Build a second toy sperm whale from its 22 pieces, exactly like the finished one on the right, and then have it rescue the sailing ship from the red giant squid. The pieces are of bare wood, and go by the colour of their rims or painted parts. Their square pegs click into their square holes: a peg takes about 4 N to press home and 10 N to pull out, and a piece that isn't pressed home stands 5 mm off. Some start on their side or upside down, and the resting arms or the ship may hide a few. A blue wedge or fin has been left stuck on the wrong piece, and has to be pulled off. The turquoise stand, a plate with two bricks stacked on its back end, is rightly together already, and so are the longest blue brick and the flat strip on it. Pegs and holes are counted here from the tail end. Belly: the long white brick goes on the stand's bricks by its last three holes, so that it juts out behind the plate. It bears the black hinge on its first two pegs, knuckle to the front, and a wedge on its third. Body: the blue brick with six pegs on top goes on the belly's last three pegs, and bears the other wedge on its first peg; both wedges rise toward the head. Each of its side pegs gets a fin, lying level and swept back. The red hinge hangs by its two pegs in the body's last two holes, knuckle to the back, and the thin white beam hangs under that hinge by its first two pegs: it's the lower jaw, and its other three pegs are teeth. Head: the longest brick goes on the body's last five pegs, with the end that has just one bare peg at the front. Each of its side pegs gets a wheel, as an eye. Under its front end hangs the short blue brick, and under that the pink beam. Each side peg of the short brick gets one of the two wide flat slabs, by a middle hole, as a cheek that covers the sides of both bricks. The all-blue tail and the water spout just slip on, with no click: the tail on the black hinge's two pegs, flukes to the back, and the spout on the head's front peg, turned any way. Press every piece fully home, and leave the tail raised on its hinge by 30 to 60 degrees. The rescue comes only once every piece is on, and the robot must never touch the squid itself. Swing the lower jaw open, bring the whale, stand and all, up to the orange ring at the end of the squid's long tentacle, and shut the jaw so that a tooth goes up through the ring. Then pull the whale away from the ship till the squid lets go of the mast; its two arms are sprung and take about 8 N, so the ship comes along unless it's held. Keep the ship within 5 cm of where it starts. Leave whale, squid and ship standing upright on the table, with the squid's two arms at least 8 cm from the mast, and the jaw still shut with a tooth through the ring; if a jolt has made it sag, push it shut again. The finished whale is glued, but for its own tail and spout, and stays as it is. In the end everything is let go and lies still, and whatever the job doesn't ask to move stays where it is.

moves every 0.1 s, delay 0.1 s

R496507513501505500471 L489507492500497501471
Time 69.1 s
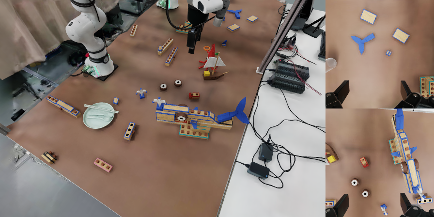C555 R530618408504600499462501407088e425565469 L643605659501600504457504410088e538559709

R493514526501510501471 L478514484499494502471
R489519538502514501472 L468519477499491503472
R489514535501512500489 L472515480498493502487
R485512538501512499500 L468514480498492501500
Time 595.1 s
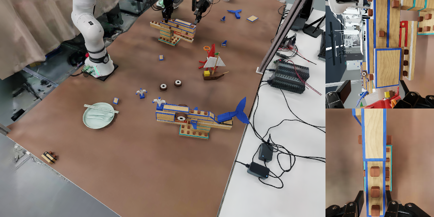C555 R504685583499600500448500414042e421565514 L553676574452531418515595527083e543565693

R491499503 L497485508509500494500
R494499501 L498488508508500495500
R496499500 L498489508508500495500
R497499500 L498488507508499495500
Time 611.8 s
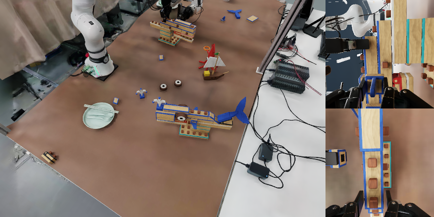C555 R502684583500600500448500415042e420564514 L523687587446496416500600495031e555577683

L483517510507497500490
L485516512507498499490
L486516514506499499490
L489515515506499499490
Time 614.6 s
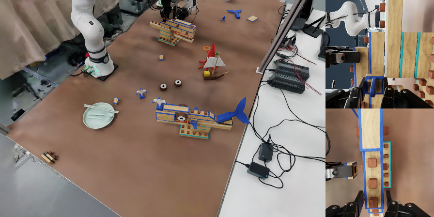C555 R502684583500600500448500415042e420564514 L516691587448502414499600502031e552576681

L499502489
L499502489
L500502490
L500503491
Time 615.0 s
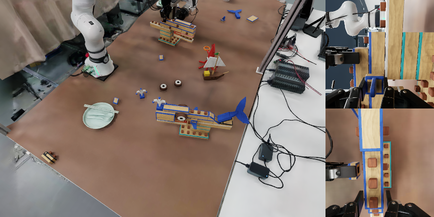C555 R502684583500600500448500415042e420564514 L515691586448502414500600502031e552576681

L501503492
L501503493
L502503493
L502503493
L501503494
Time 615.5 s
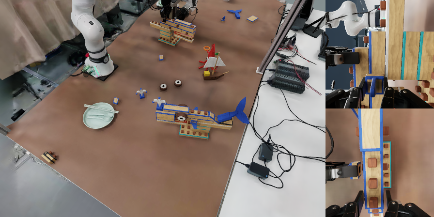C555 R502684583500600500448500415042e420564514 L515691585448502414500600502031e552576680

L500504495
L499504497
L500504499
L500503500
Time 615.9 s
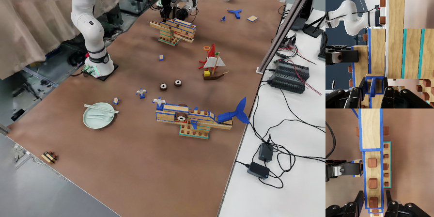C555 R502684583500600500448500415042e420564514 L515692584448502414500600502031e552577680

hold
hold
hold
L499500500
L497500498
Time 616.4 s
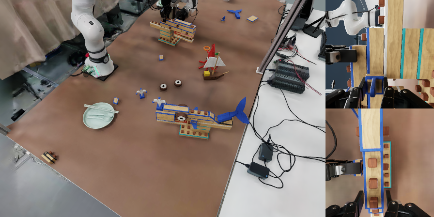C555 R502684583500600500448500415042e420564514 L515692584448501414500600502031e553577679

L497500498
L498500498
L498500498
hold
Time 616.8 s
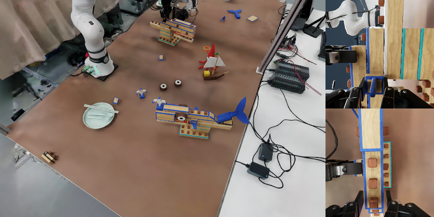C555 R502684583500600500448500415042e420564514 L515692583448501414500600501031e553577679

hold
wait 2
R500500500500500500460
R500500500500500500460
R500500500500500500460
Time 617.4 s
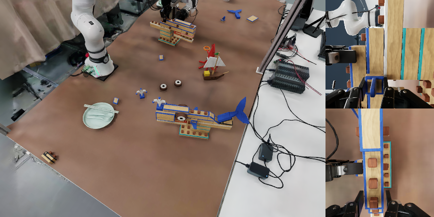C555 R502684583500600500448500415032e420564514 L515692583449501414500600501031e553577679

R500501500500500500468
R500501500500500500468
R500501500500500500468
hold
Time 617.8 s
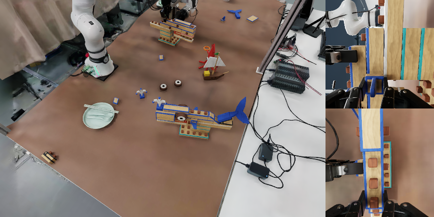C555 R502684583500600500448500415032e420564514 L514692582449501414500600501031e553577679

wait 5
R499505499 L499500499
R498508499 L498500497
R498509499499500501490 L498500497
R498509499 L497500495
R498509499 L495500492
R498509499 L495500492
R498508499 L494500490
R498508499 L493500489
R498509499 L494500490
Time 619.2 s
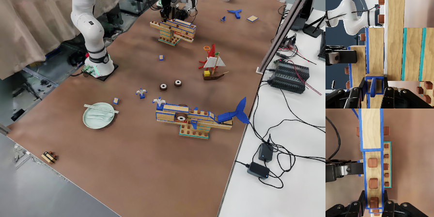C555 R502684583500600500448500415032e420564514 L514692581449502414500600502031e552577678

R499508499 L495500492
R499508499 L495500492
R499508499 L495500492
R499508499 L495500492
R499508499 L495500492
R499508499 L495500492
R499508499 L495500492
R499508499 L495500492
R499504500 L498500496
R500500500500500500490 L500500500
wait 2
R500500500500500500518 L500500500500500500520
R500500500500500500518 L500500500500500500520
